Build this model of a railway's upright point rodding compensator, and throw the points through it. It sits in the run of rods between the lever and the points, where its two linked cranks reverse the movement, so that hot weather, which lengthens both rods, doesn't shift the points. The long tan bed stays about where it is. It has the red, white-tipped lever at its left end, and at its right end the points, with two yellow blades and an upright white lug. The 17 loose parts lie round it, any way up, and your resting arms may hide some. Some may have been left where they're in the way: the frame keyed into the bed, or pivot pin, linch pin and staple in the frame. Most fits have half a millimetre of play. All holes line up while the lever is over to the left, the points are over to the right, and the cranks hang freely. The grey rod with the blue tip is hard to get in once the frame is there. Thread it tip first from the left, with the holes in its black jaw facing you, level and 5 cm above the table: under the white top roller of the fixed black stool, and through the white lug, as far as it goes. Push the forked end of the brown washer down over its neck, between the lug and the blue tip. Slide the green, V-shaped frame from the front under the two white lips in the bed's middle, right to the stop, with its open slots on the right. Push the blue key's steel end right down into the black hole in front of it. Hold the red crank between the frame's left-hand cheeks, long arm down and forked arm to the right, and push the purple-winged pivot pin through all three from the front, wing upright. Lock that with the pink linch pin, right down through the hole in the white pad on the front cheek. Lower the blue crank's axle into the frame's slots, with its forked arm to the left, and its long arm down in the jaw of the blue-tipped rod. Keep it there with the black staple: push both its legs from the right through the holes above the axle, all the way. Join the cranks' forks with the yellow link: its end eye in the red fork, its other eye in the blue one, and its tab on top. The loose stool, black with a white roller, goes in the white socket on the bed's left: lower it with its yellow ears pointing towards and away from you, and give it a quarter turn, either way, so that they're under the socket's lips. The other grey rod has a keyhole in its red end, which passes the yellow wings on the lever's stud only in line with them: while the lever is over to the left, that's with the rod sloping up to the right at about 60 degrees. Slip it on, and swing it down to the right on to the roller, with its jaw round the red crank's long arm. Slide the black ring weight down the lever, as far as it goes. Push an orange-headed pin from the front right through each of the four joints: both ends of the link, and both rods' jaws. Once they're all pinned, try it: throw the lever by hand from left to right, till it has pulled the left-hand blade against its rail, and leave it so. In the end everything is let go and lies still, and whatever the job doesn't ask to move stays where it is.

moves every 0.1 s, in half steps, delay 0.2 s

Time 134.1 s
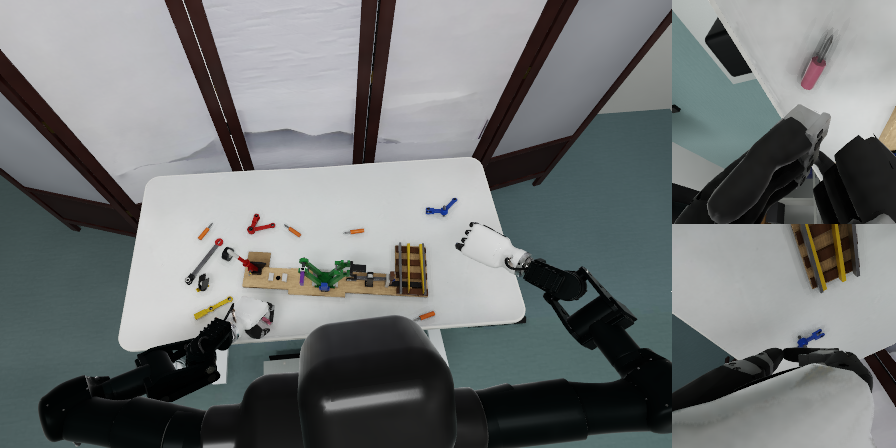C562 R580728354496594533411482542000e622667264 L455770317559579484523503597018e380696262

L505488492483476476500
L505488492483476476500
L506486493481476477500
L507486495481474477500
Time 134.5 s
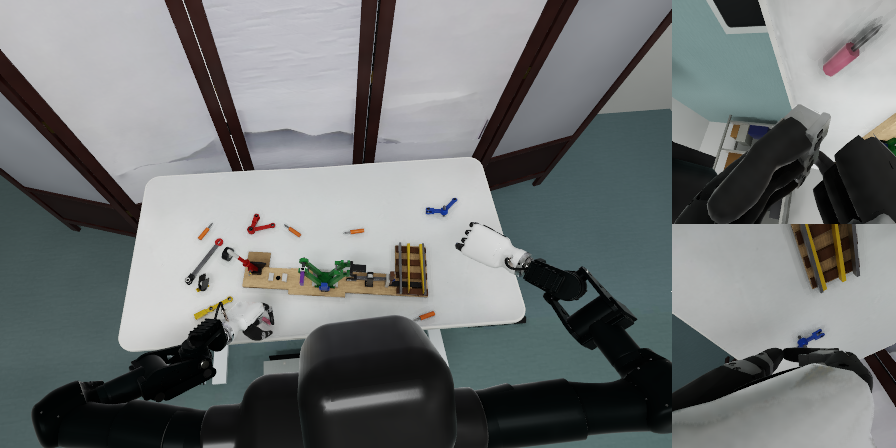C562 R580728354496594533411482542000e622667264 L457767316575565485507514599018e379694259

L506486498483474476500
L506488498483476476500
L504488499481474477500
L503488501481474477500
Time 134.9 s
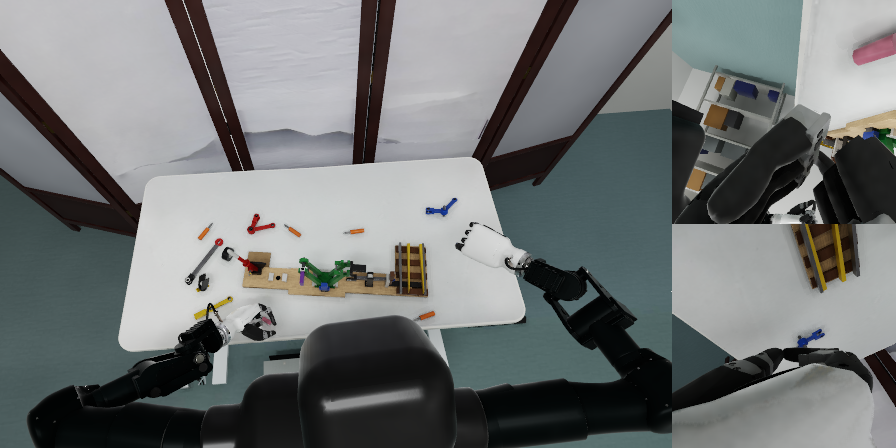C562 R580728354496594533411482542000e622667264 L459764315587548492493528596018e379693257

L504488501482474479500
L501490504482474479500
L503490501482474479500
L501490504482474479500
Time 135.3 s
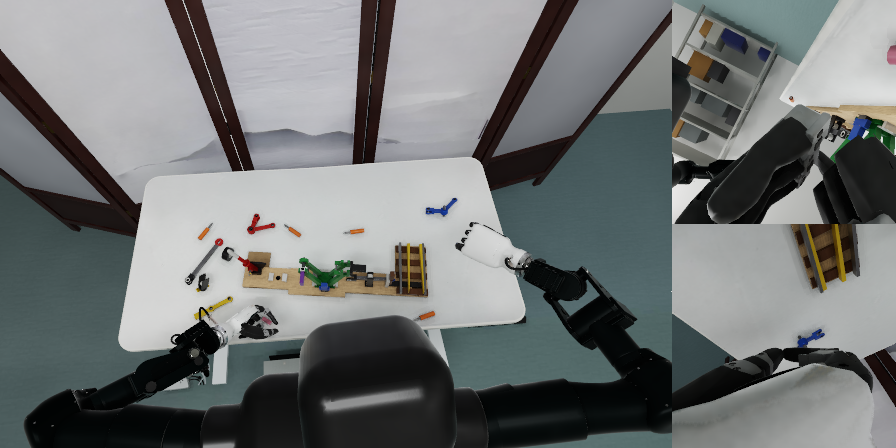C562 R580728354496594533411482542000e622667264 L460760316595530506481545587018e379693255

L503490503481474477500
L501492504482474479500
L501494504480474480500
L501492504479476478500
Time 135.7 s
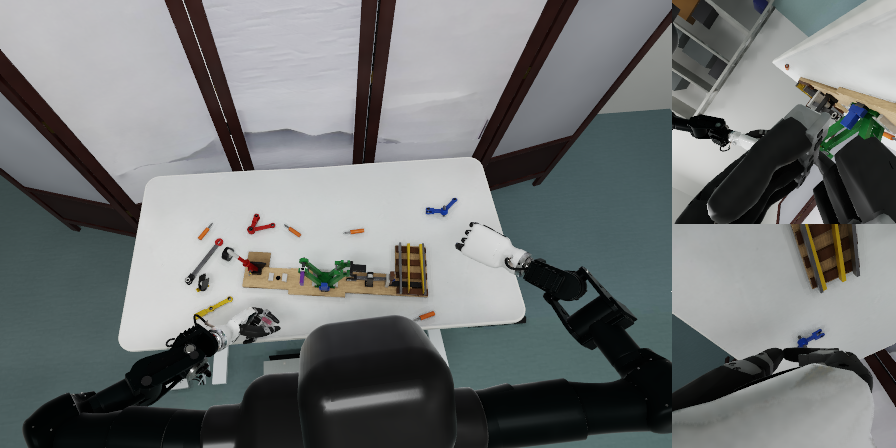C562 R580728354496594533411482542000e622667264 L460758317597517519474558577018e378693254

L504492505481476477500
L502496506480474480500
L501496504479474478500
L503494503481476477500
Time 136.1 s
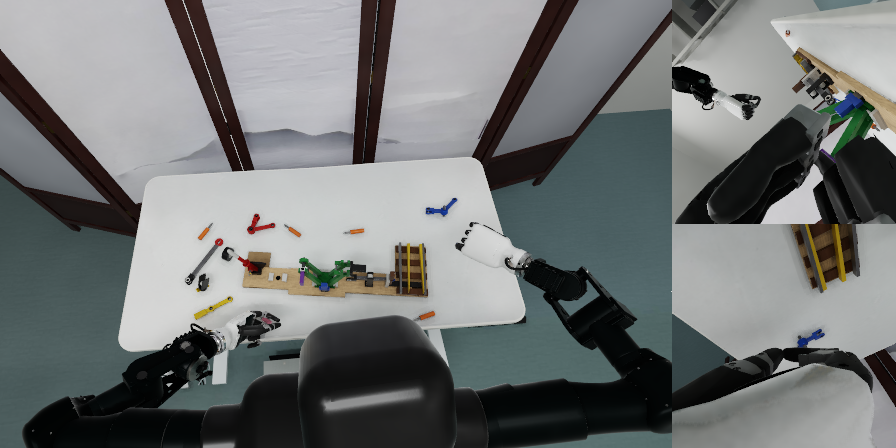C562 R580728354496594533411482542000e622667264 L460757319593506536472573562018e378694252

L501496504479476478500
L504498505479476478500
L502498506479476478500
L502498506479476478500
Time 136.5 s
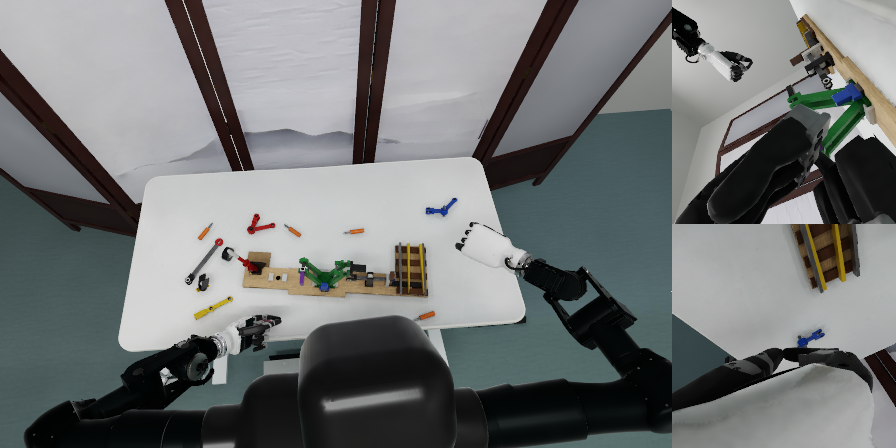C562 R580728354496594533411482542000e622667264 L460756320585497552476586545018e379695251

L502500506479476478500
L504500505477476479500
L502500506477476479500
L504498505478476476500
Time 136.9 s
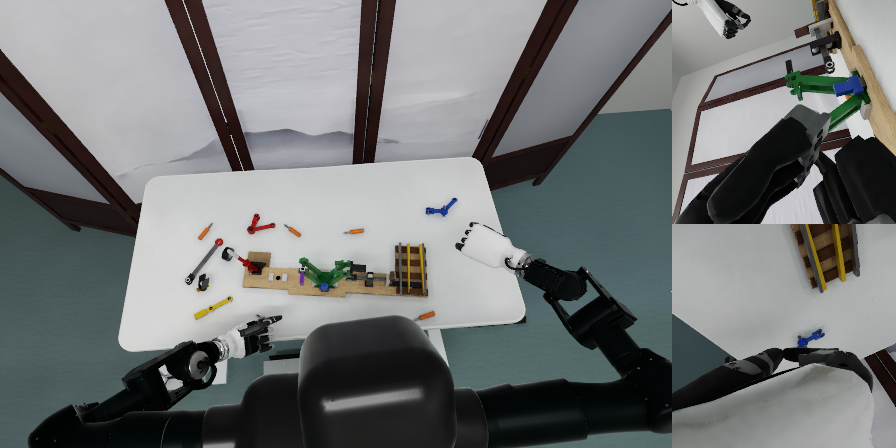C562 R580728354496594533411482542000e622667264 L460756321573493567484595527018e379698249

L505500502478476476500
L505502502478478476500
L505500502478478476500e502510499
L504500505478478476500e503508501
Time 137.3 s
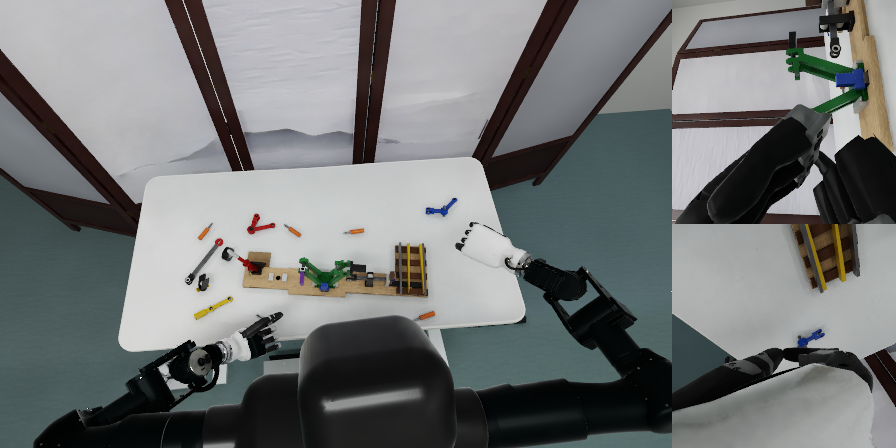C562 R580728354496594533411482542000e622667264 L461756323557493582501600508018e380702247

L505498507480480475500
L505496509480478475500
L505500507478478476500
L508500504478480476500
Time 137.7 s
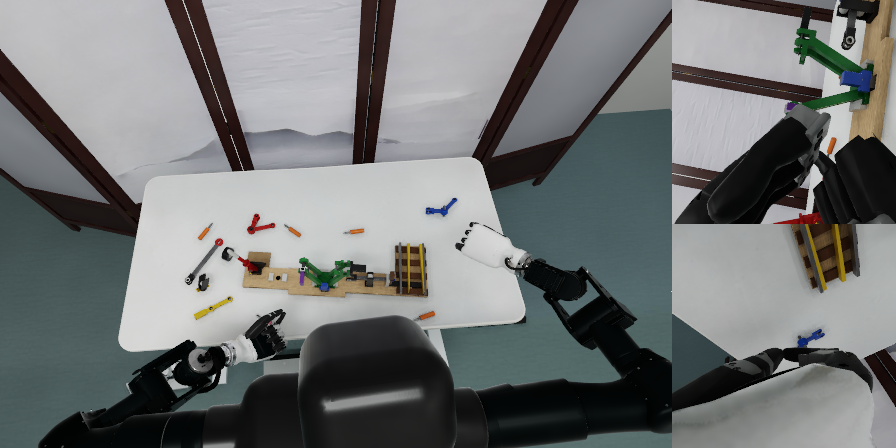C562 R580728354496594533411482542000e622667264 L461756324541498591519598494018e381705246

L508500504478478476500
L508500504478478474500
L510498503479480472500e504510505
L508500505480480473500e503506508
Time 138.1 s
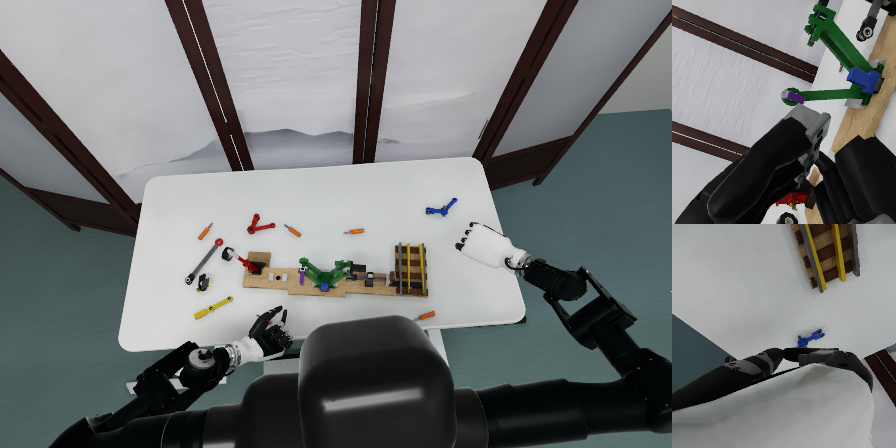C562 R580728354496594533411482542000e622667264 L462756325528505596535592484018e383708245

L506498511481482477500
L510496509480482475500
L509496507478482474500
L512498504477482472500
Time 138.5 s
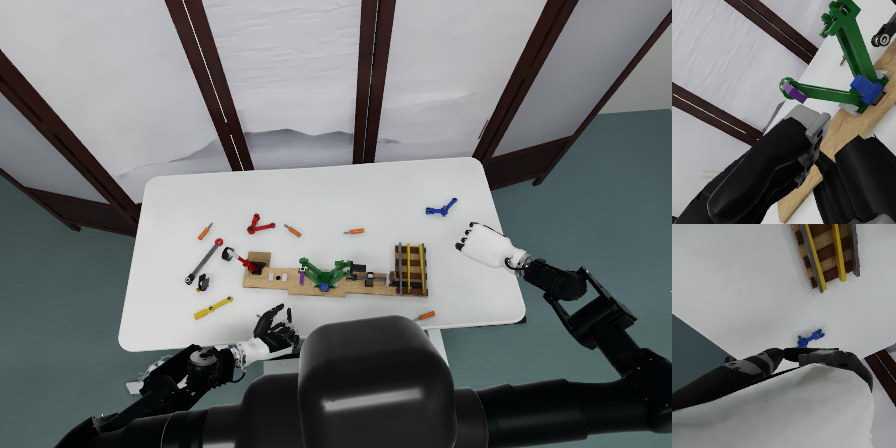C562 R580728354496594533411482542000e622667264 L464756326514518597558578477018e385712245

L512496504479482472500
L515494505479482472500e507512506
L515494505477484472500e505510509
L515490507480486473500
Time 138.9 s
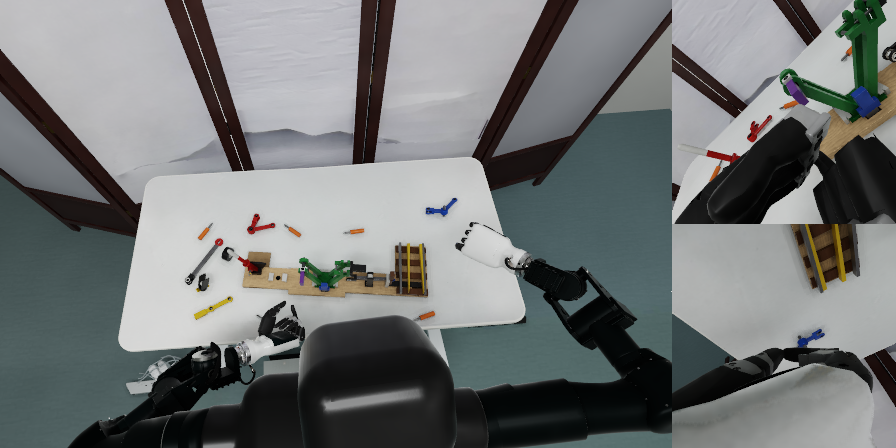C562 R580728354496594533411482542000e622667264 L466756326507530595574563475018e387715244

L516488509480486473500
L516494509479484472500
L512498510479484472500
L510504511475486473500
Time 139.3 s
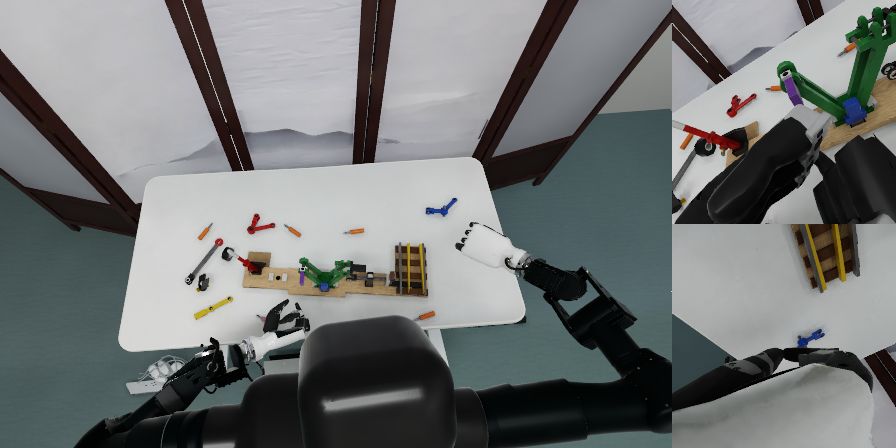C562 R580728354496594533411482542000e622667264 L470755328503547588589539476018e389719245

L509506512474486475500
L513502517476486475500
L514502516478486476500
L509498512488492485500
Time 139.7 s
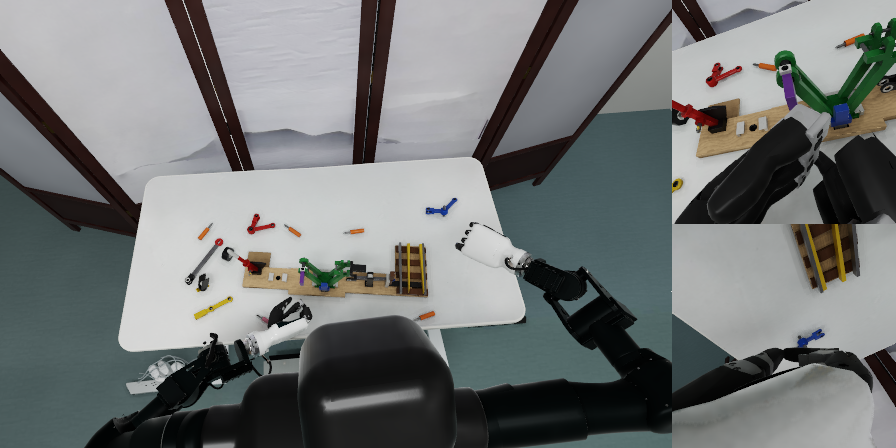C562 R580728354496594533411482542000e622667264 L472756329505563578597517481018e392723246

L508496510493494488500
L507498512491494488500
L509498514489494487500
L508498516489494487500
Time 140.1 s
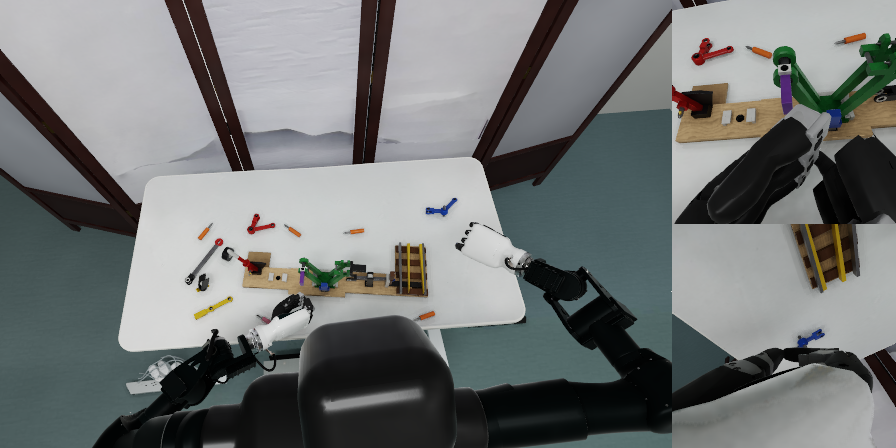C562 R580728354496594533411482542000e622667264 L474757331507568573599506485018e394726247

L507496512495494491500
L503496508e515514494
L503498501e511510494
L505500496
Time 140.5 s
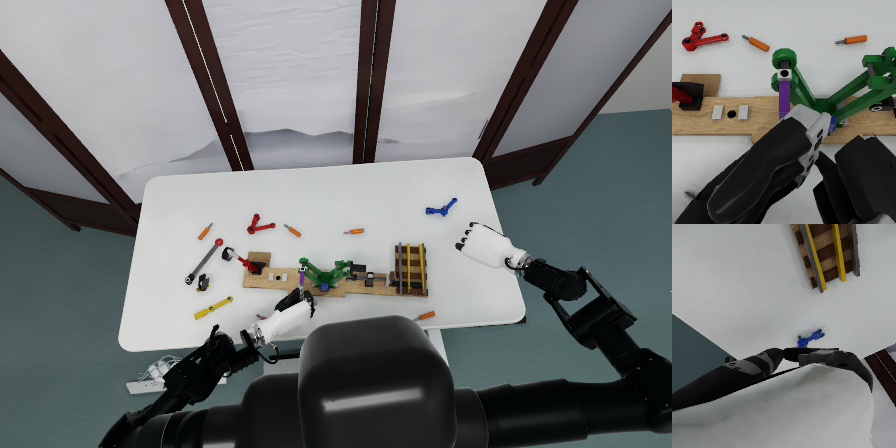C562 R580728354496594533411482542000e622667264 L475756334508572569599499490018e396728248

hold
hold
hold
hold
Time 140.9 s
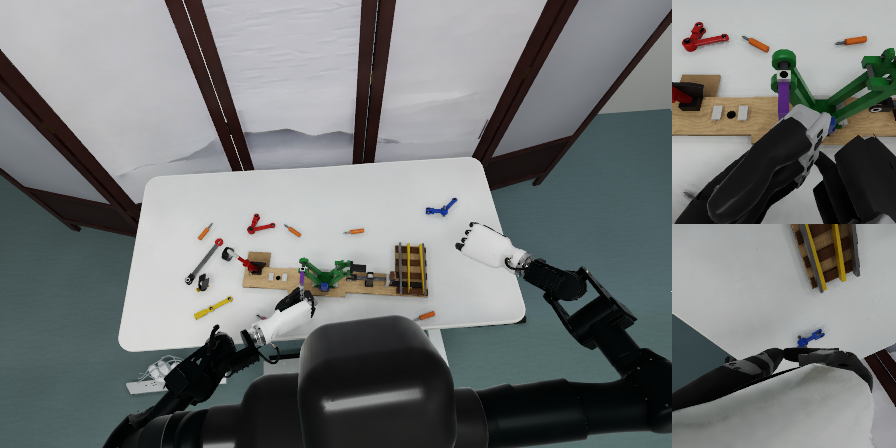C562 R580728354496594533411482542000e622667264 L475756333509572569599498490018e397729248

L500502511
L502504523
L501504527
L504504522
L502504518e520516508
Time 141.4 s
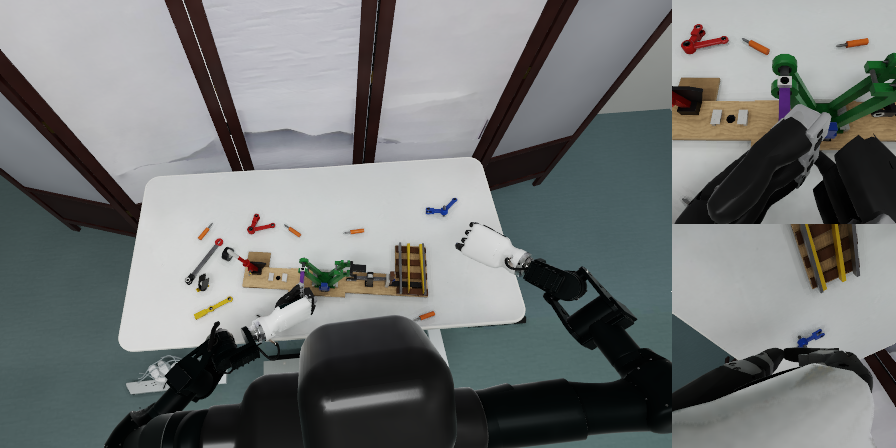C562 R580728354496594533411482542000e622667264 L475757336509572569599498490018e398730249

L502502512e519518499
L502502510
L500506511
L499504515
